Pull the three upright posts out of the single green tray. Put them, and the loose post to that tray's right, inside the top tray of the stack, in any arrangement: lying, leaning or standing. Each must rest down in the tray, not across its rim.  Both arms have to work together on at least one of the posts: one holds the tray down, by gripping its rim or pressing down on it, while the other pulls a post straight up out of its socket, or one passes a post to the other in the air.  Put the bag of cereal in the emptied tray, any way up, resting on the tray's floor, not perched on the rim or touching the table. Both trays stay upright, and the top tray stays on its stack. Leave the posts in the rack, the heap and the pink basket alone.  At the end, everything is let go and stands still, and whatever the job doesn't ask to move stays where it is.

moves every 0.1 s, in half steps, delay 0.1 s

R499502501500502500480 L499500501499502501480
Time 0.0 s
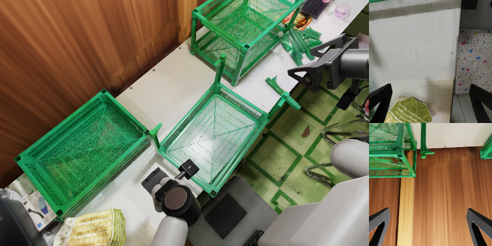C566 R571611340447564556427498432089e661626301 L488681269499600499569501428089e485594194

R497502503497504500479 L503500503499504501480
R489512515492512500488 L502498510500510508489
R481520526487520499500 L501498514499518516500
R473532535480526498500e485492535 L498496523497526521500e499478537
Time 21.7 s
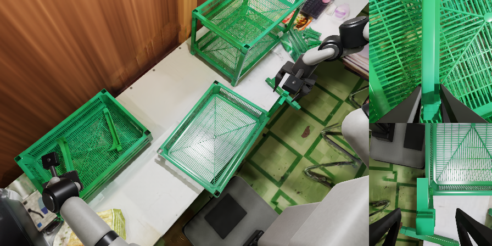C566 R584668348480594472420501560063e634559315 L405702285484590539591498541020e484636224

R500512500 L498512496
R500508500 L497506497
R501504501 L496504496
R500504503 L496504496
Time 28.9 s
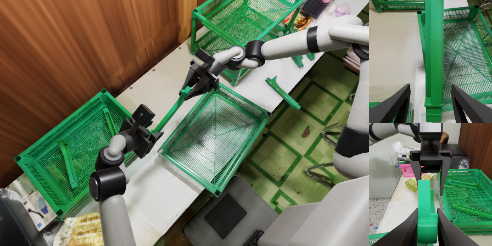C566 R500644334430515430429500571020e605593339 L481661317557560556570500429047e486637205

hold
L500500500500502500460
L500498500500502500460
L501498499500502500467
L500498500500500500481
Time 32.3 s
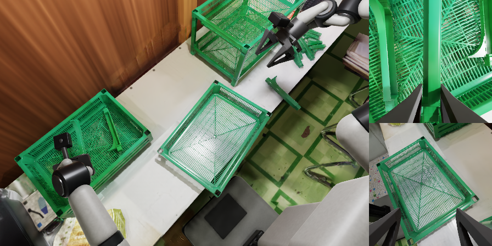C566 R566646370435565461465520591063e631564322 L417689296485590541592498538019e484637220

R555506523503508481500 L486544498497492500490
R546506521502508486500 L494540503
R530506511501506490500 L494526497
R526506507501504490500 L494520495
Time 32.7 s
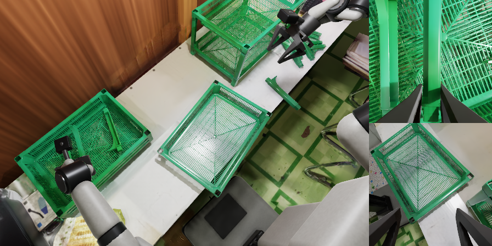C566 R574647374439571465471520593063e629562320 L415696296485591539591498541019e485638225

R524504509502504491500 L496522496
R527504512501504493500 L497528494
R526504510501504493500 L500528494
R521504506501504493500 L498522496
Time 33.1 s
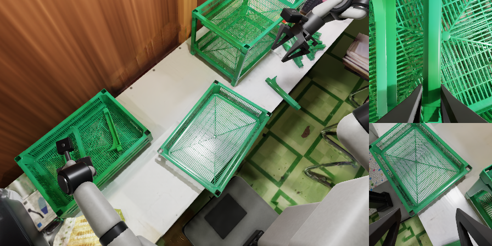C566 R577647376441574468473520594063e629561320 L415699296484591539591498541020e486639225

R520506505498504493500 L496518496
R517504505500502494500 L496516496
R517504505500502494500 L497516494
R517504505500502494500 L497514494
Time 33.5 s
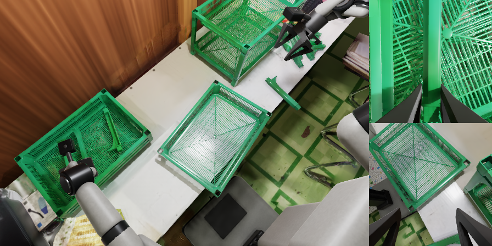C566 R579647377442575468475520595063e629560320 L415702296484591539591498541020e486640226

R516506504 L497512494
R513506501 L497510494
R510506498 L497506494
R508504500 L497504494
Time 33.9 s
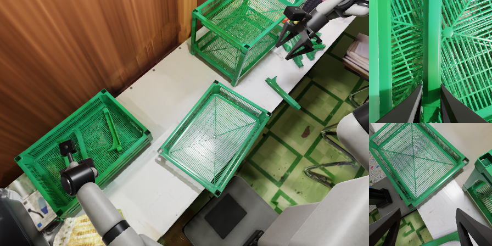C566 R580647377443576469475520595063e628560320 L415703296484591539591498541020e487640226

R508504500 L497504494
R507504498 L497506494
R504502498 L497504497
hold
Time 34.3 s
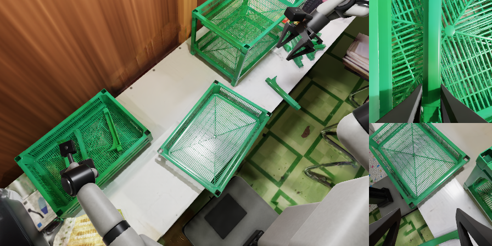C566 R581648377443576469476521595063e628560320 L415703296484591539591499541020e487640226

hold
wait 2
R501504499501504499500 L500500500499498501529
R506510497501506499500 L501500501499500501529
R514520494501512496500 L504492498500500500525
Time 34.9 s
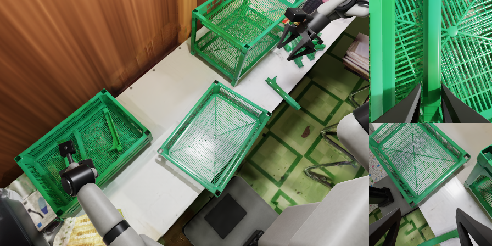C566 R582649377444577470478521595063e628560319 L414703295482591538591500542042e487640226

R520524493501518496500 L505484494500500500506
R521526492503520494500 L509458484
R520524493504520496500 L512440475
R510514495503514497500 L506452481
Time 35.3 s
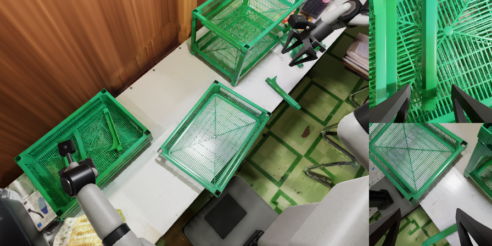C566 R587654375444580478491521597063e628558318 L415696293481590538591501542047e486640222

R511516497503516497500 L507458477499504499500
R515522495503518497500 L517454470496510496500
R522530491501522496500 L515460465494522497500
R521530492503524497500 L511480461490530499500
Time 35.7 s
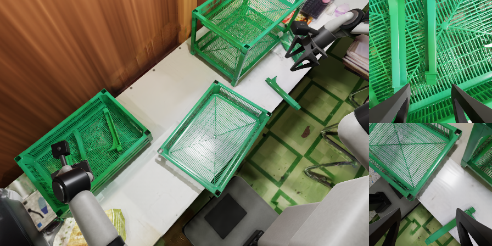C566 R591659374445582485503519598063e627557316 L417687288485591538594501535047e484636214

R520528493504524496500 L511494461487536499500
R520528493504522496500 L511496464487538499500
R520526493504522496500 L506490467490540502500
R522528493501524496500 L503490464489540503500
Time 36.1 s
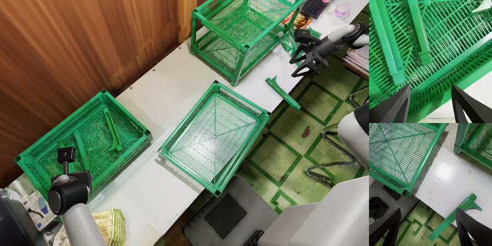C566 R595665373446584496518516597063e627556316 L420688282495594534600502509047e481627206

R521530492501524496500 L505496462487538502500
R520530493503522497500 L507498463487538502500
R524532489501522496500 L507496463487538502500
R522532491501524496500 L507496463487540502500
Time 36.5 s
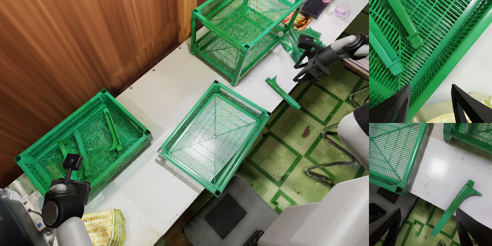C566 R601671371450586506534513593063e627557316 L422689274503597525597503477047e481620200

R522532491503524494500 L508496464486540501500
R524532489503524494500 L507498463486538501500
R524532489501524496500 L507498463487538502500
R524532492501524496500 L504500460487538502500
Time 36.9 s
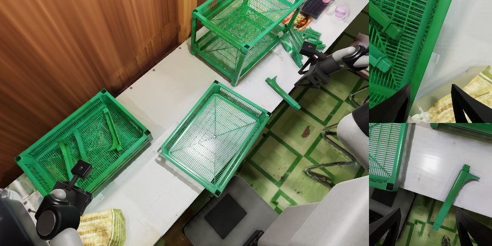C566 R605676370454588514547510588063e627558316 L423688268507598517588501453047e481616197

R522532491501524496500 L505502459486538501500
R522534488501524496500 L508504459484536499500
R522534488501524496500 L510504460486536501500
R522534488501524496500 L510502460487538499500
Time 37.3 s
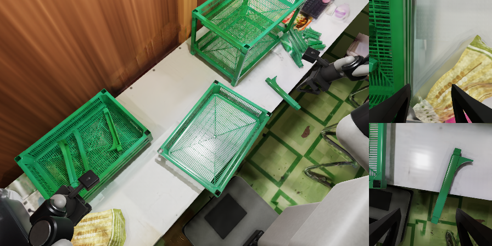C566 R610682369461589522560506580063e628560318 L425689262509599506572497431047e481613195

R521534489501522496500 L508502459487538499500e501476496
R521534489503522497500 L505502459486538501500e500476497
R521534489503524497500e521524506 L504498463487538502500
R519532488503524497500e524524506 L500490467489536503500
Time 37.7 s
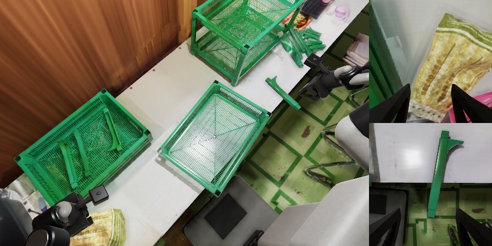C566 R616688367469590529571502570063e630563320 L427691254510599494550490414047e481611194

R510520493500516500500 L498494476493520502500
R506518497500512500500 L502498477492518500500
R508522497501512499500 L505500477492524500500
R508522497501510499500 L503498476492524500500
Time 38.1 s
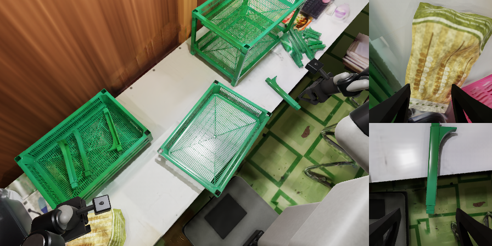C566 R618692366472591532577501564063e632567321 L428691250507599487534486407047e481610193

R506514497500506500500 L499498483494512500500
R503510503 L501500484494510500500
R503510508 L502500486494512500500e499484504
R503514506503504500500 L501500484494512500500e499482504
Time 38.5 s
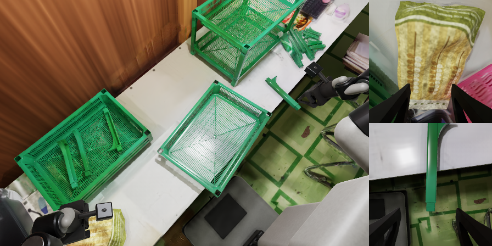C566 R619695365473591531578501562063e633569322 L428691246506598483525482405047e481609193

R502512504 L497494492497512503500
R499510507e516516501 L496490496500512503500
R500510508e516516501 L500494494499512501500
R497508506 L500496494499508501500
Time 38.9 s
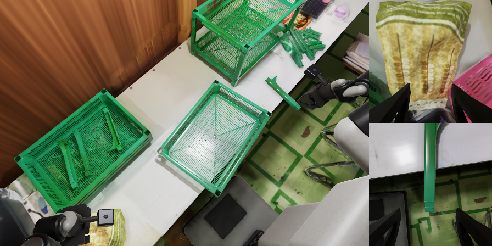C566 R619698365473591532579501561063e635571323 L429691244504598480517479404047e481607194

R501504501
hold
R502500504
R502500504 L500498503
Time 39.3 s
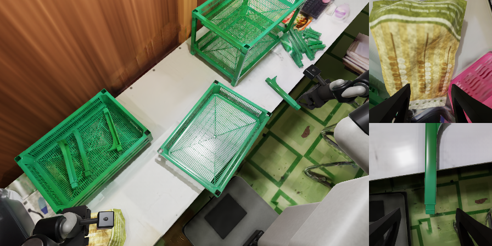C566 R618698365473591532579501561063e635572323 L428691243504598479517479404047e481607193

R502500504
hold
hold
hold
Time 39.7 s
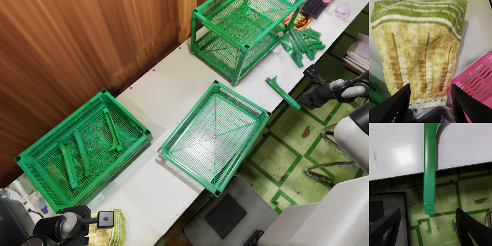C566 R619698365474591533579501561063e636572323 L428691244503598480516480403047e481607193

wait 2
R499502501 L500502500500500500540
R499506501 L500504500500500500540
R493526507 L499528501500498500530
R488546513 L497550503499498499510
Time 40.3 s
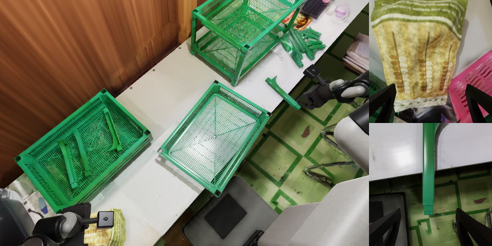C566 R618700368474590534579500561063e637576324 L427692244502598480517479404088e481608194

R486556509 L501560499506498500500
R492552500 L510558493510500498500
R493540502 L508546483510498498500
R496522502 L502526486
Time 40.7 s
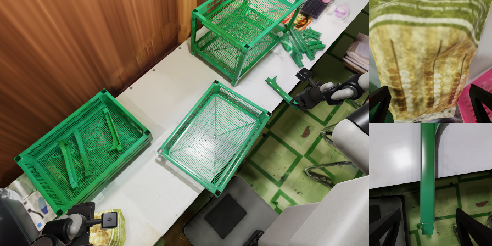C566 R616708369474590534579501561063e639583326 L428701244503599486516486402089e481612194

R497520500 L498518487507498501500
R497520503 L498518493511500502500
R494520503 L501520490510498501500
R497518497 L505520491508498500500
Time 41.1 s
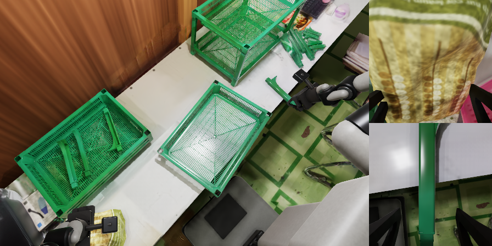C566 R615712370474590534580501561063e641588327 L428704243501600493517493402089e482612192

R497514500 L504516496507500501500
R499514501 L503514494507500501500
R499514501 L503514494506500500500
R499514499 L503518494506498500500
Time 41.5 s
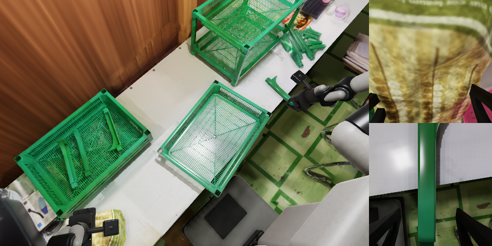C566 R615714371474590534579501561063e641590328 L427706243500600499517499401090e482612191

R500510497e493506507 L505516494
R499506499e492502506 L505512494
L504510493
R496500496 L503508494
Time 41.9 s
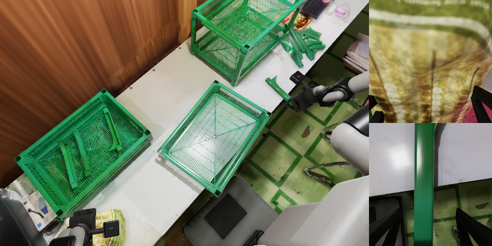C566 R615716371475591533579499561063e641591328 L427706243500600500517500401090e483612191

R494500497 L503508494
R494498497 L503510494
R494500497 L504508496
R496500499 L501506496
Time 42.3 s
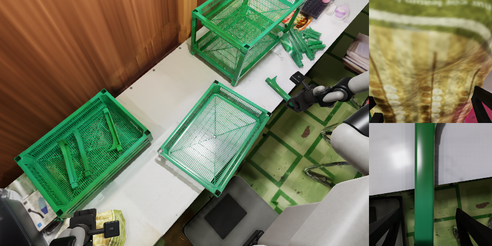C566 R615715371475591533579500561063e641591328 L428707243500600500517500401090e483613191

hold
hold
hold
hold
R499500499500500500460 L500498500500500500479
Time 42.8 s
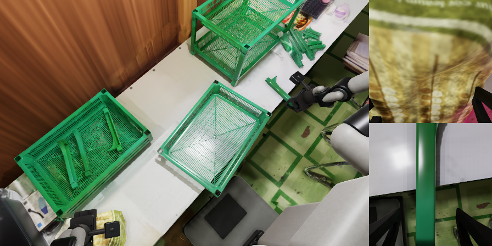C566 R615715371474591533579500561063e641591328 L428707242500600500517500402090e483613191

R497500497500500500460 L500498500501500501479
R497500497500502500460 L499498501501500501487
R499500499500502500469 L499498501500500500489
R500500500500500500480 L503492503500500500489
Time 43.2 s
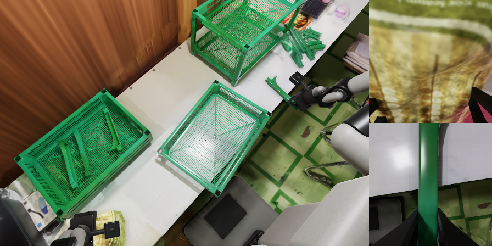C566 R614715370474591533579501561020e641591328 L428707242500600500518500402081e483612190

R501498501501500499481 L509486502500502500489
R501484501501500499481 L517462505
R500472500 L523440507
R504440498 L521406506
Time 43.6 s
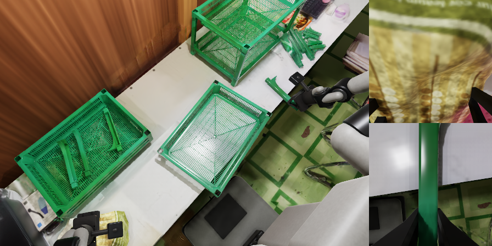C566 R614714369475591533579500561020e639587327 L433704243502600500516499401081e484607188

R506416500 L519388503
R508392500 L516378501
R508378500e453384457 L516380501
R507420501e466424469 L507426498
